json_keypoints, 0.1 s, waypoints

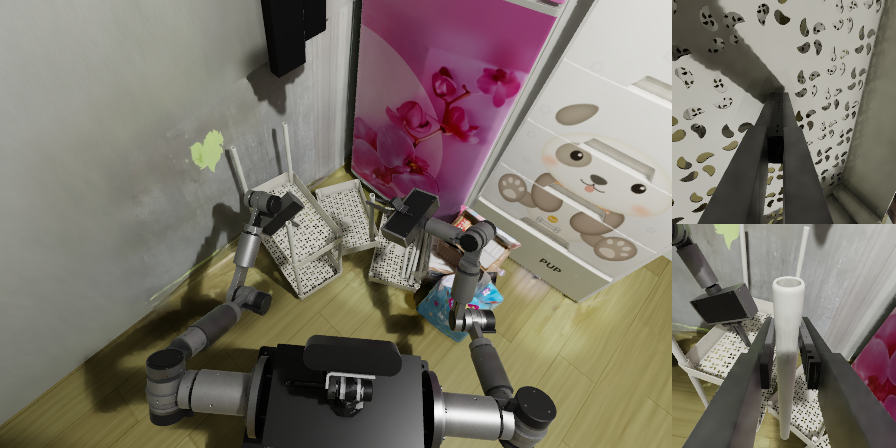R 545 -43 578, 56 75 -35, 82 -56 11, 15. L 609 204 295, 28 -33 -90, 57 -69 44, 0. Camera -90 32 1486, 52 2 -86, 8 -100 3
{"right": {"points": [478.0, -133.5, 619.7, 530.5, -33.4, 575.7, 559.1, -52.7, 579.7]}, "left": {"points": [574.9, 244.3, 402.7, 614.8, 197.3, 299.2, 603.4, 211.1, 290.4]}}

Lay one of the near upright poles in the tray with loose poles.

{"right": {"points": [483.2, -154.1, 604.8, 537.4, -58.9, 554.9, 554.4, -68.8, 558.6]}, "left": {"points": [573.8, 243.6, 401.5, 612.1, 197.7, 297.1, 600.6, 211.7, 288.6]}}
